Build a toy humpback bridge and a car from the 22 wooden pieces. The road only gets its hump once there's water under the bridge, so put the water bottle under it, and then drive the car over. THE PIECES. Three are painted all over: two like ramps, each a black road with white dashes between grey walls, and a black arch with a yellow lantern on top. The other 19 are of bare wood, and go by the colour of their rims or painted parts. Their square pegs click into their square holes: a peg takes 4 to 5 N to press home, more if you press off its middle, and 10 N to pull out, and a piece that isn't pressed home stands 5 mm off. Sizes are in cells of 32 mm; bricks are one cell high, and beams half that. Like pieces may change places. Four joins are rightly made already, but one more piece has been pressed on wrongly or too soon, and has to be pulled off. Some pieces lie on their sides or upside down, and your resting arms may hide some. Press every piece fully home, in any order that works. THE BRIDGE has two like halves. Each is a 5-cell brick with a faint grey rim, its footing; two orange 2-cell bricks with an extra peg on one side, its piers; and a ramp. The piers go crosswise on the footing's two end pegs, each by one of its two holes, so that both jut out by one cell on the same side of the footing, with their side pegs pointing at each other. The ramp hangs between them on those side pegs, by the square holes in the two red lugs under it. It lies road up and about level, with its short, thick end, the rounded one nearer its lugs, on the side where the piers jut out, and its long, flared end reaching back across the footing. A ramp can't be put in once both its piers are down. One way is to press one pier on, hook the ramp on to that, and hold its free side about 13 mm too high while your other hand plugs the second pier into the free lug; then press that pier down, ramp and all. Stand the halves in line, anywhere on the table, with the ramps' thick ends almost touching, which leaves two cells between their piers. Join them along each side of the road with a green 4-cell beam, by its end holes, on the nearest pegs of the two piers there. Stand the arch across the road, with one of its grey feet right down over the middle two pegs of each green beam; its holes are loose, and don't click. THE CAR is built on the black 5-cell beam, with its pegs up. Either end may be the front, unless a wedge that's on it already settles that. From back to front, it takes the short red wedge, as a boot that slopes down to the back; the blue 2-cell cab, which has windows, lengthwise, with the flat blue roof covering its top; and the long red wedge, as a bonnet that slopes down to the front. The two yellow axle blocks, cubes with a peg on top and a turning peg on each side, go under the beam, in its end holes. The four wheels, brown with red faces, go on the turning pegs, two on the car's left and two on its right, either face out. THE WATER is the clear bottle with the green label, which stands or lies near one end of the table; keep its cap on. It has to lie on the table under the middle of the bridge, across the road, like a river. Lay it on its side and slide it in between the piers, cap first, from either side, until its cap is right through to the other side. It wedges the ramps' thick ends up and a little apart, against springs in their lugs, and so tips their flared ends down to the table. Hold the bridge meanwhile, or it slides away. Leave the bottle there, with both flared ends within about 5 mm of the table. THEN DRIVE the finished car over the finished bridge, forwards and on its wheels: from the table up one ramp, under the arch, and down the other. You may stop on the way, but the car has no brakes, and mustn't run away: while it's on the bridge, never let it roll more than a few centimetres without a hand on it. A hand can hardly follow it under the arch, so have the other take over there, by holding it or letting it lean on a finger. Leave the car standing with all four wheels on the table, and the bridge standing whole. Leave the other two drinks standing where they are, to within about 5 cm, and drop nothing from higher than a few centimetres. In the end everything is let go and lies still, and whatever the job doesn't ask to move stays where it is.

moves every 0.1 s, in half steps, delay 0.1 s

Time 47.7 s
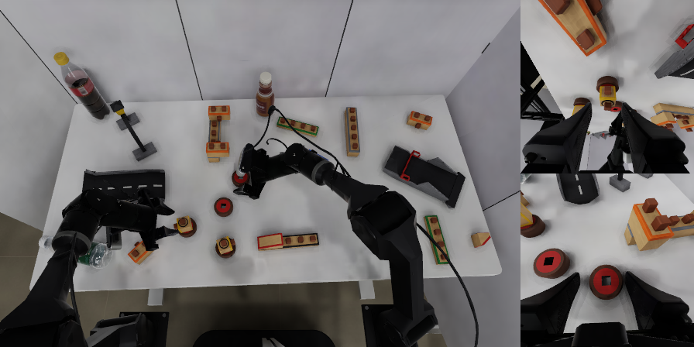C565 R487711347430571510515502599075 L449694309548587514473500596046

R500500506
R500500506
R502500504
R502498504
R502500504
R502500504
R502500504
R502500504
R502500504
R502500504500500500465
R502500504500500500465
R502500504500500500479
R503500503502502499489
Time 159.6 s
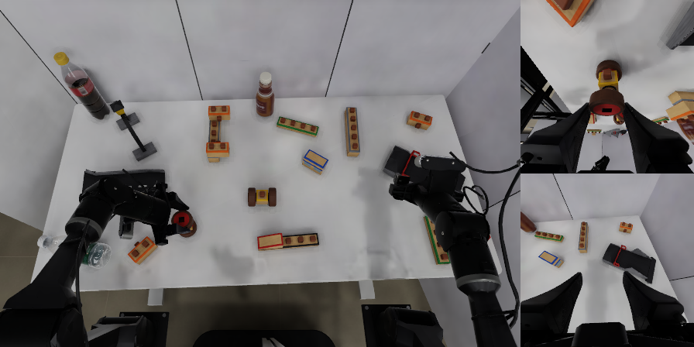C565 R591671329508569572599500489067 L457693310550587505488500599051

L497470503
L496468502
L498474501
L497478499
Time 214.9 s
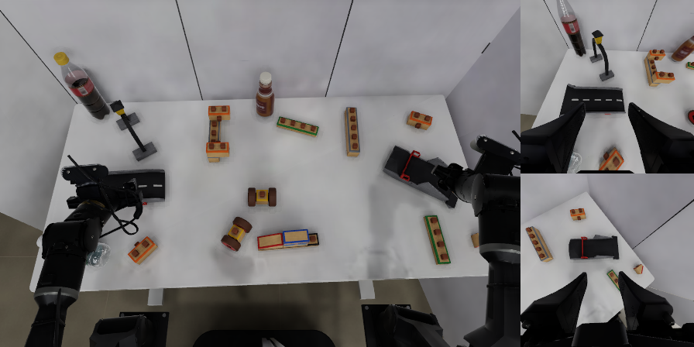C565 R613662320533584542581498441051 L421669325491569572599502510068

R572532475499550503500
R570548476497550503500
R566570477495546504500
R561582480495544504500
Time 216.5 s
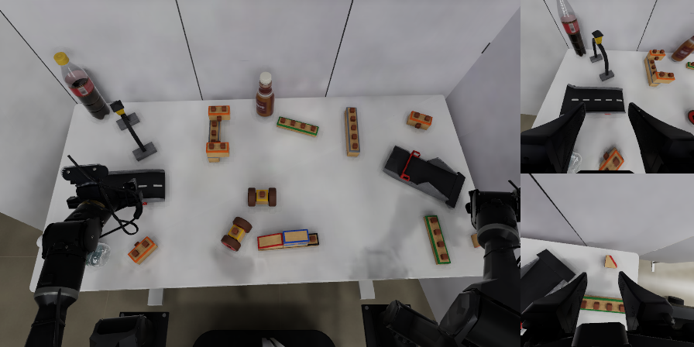C565 R639692305549587507515500401051 L421669325491569572599502510068

R508534482496508502500
R506534483497506503500
R506534483495506504500
R506534483495506504500
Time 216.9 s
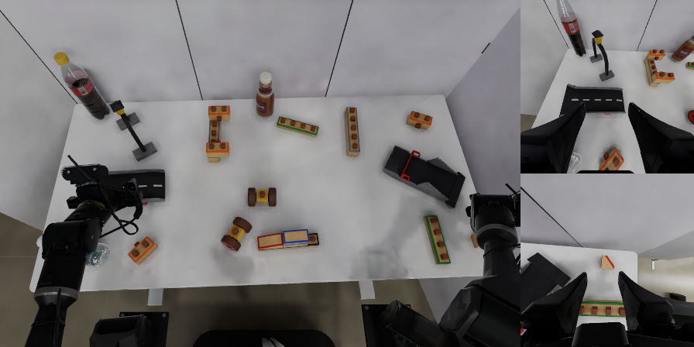C565 R641694304549587505510501400051 L421669325491569572599502510068

R506534483494506502500
R504532483494506502500
R503528486494504502500
R502522488
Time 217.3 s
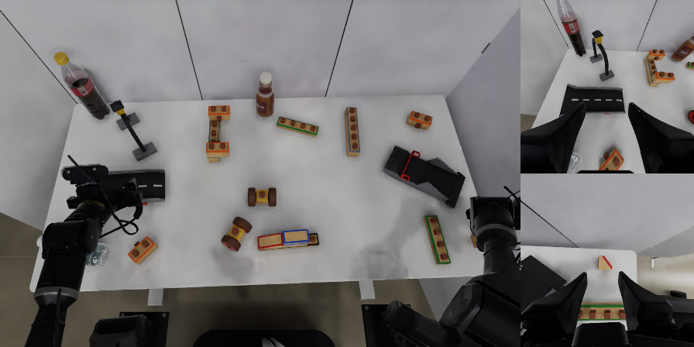C565 R641697302549587503506500400051 L421669325491569572599502510068

R500520489
R500520489
R500520489
R500520489494498502500
R500520489
R500520489
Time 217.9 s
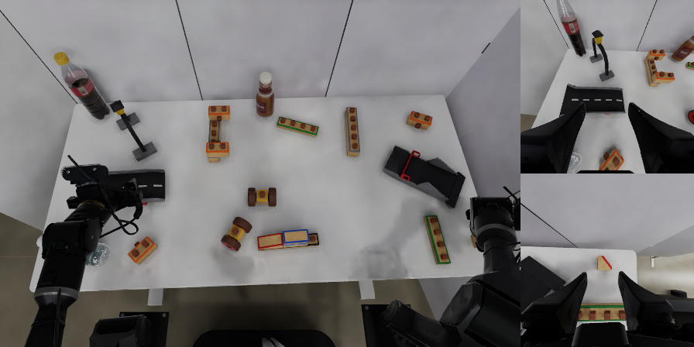C565 R641697302549587503505501400051 L421669325491569572599502510068

R501518491
R501518491
R501518491
R501518491
R501518491
R501514491
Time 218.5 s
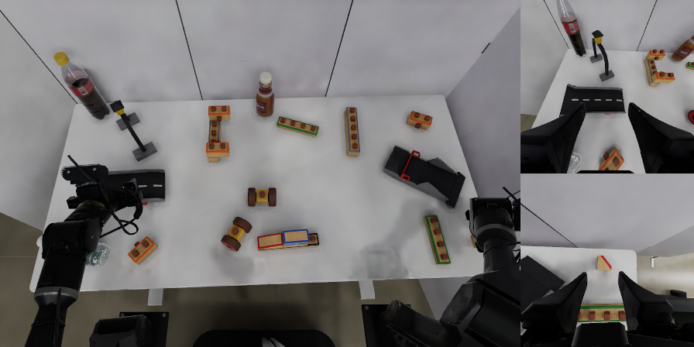C565 R641698302549587503506500400051 L421669325491569572599502510068

R500510494
R498504496
hold
hold
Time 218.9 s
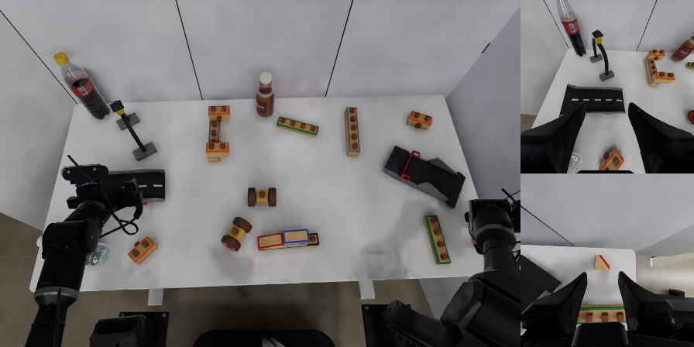C565 R641699301548588502506499400051 L421669325491569572599502510068

R504514500
R512526502498502501500
R514534503
R517536504500504500500
R512524502
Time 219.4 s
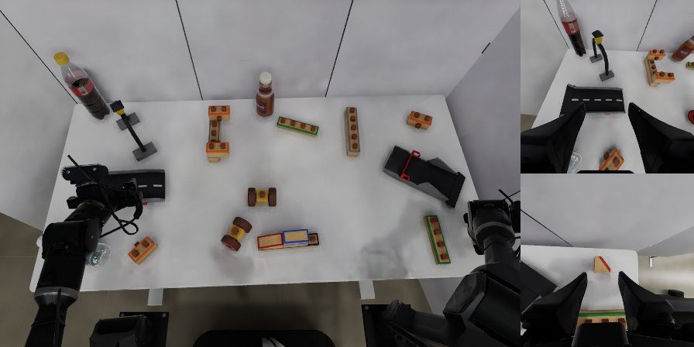C565 R643703301548588501506498400051 L421669325491569572599502510068

R510522503
R509522501
R508524499
R506516500
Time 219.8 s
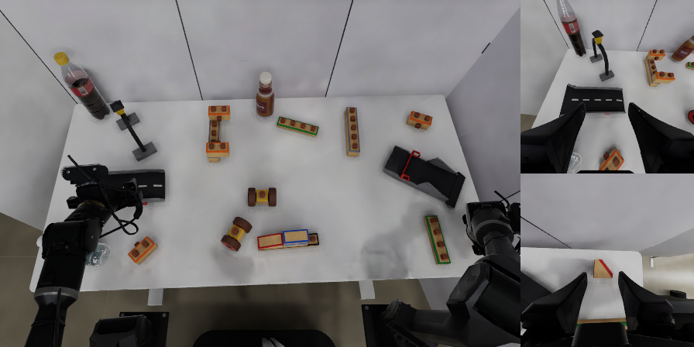C565 R645707302548588501505498400051 L421669325491569572599502510068

R504514500
R504514500
R506516498
R506518498
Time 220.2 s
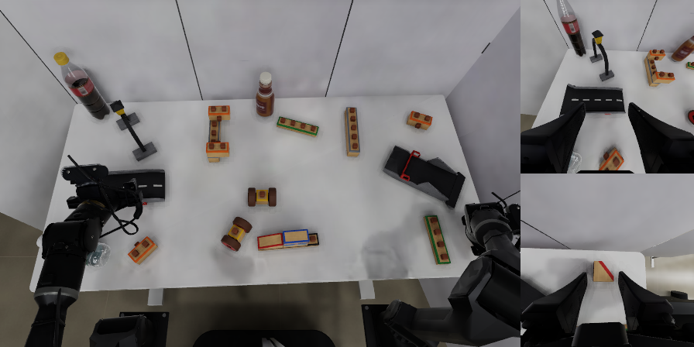C565 R645709302548588501505498400051 L421669325491569572599502510068

R506516498
R502510499
R501504497
hold
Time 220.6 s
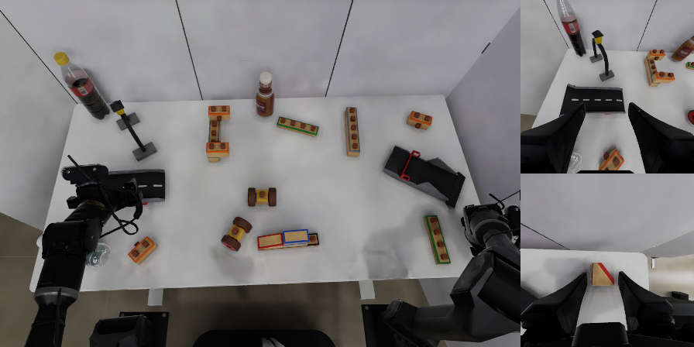C565 R646711302548588501505498400051 L421669325491569572599502510068

hold
R499502498501502502468
R499502498501502502468
R499502498501502502481
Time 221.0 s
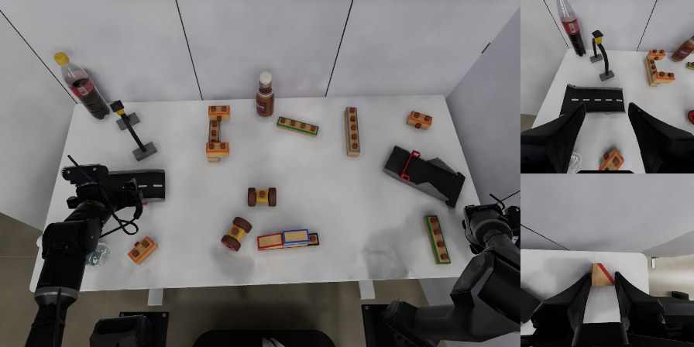C565 R646711302548588501505498400035 L421669325491569572599502510068

R498502501501502502489
R498502501501502502489
R498502501501502502489
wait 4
R496476502500500500490
R494452502
R472446522499486498490
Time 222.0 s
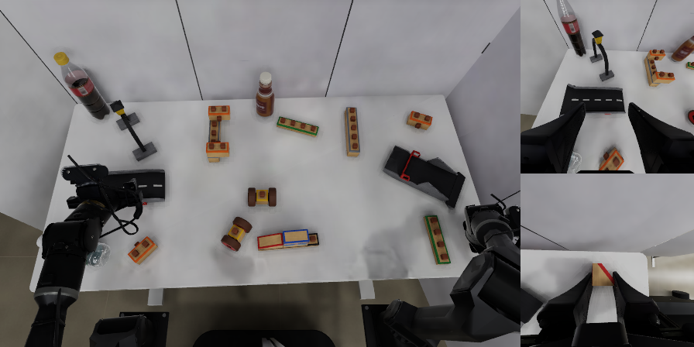C565 R646710302547588500504498400031 L421669325491569572599502510068

R455448542501474497490
R458464541501474497490
R452468541501472497490
R444468542501468497490
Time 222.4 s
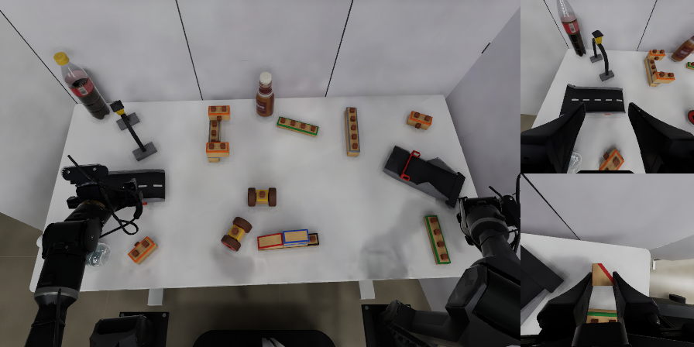C565 R640705307546588505515498401031 L421669325491569572599502510068

R447470539503470497490
R442470537503468497490
R433470536501466497490
R440476529499470498490
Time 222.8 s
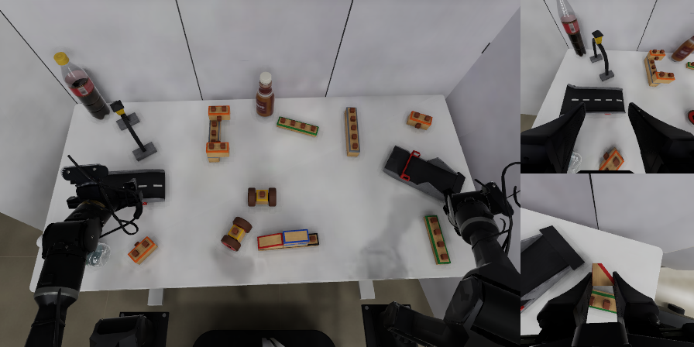C565 R631701313545588515532499405031 L421669325491569572599502510068

R434480525499468498490
R428482525499464498490
R440486518499470498490
R435496516501468497490
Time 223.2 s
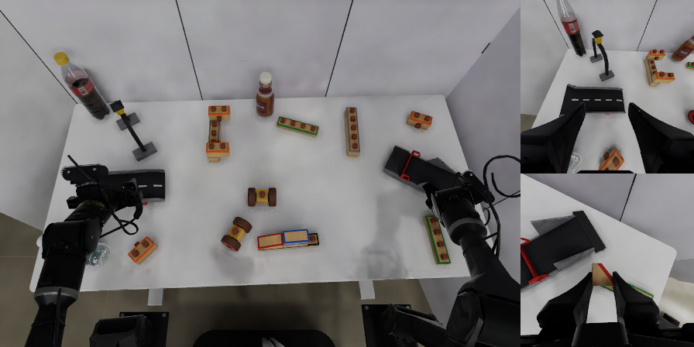C565 R620699319542588523549499413031 L421669325491569572599502510068

R429504516501466497490
R439504514501470497490
R437504515503468497490
R430506513506464498490
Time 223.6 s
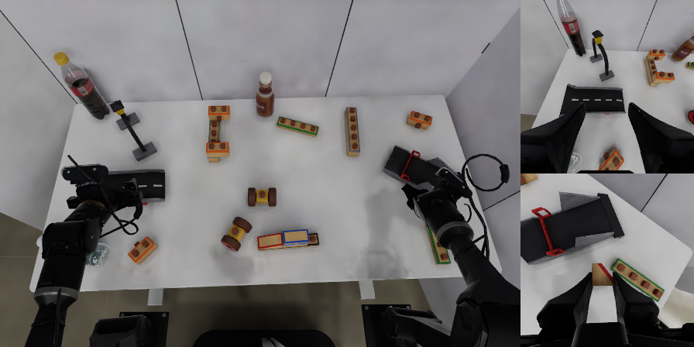C565 R610701321537589528562498422031 L421669325491569572599502510068

R440504512506468498490
R439504510506468498490
R438504508506468498490
R442504506506470498490
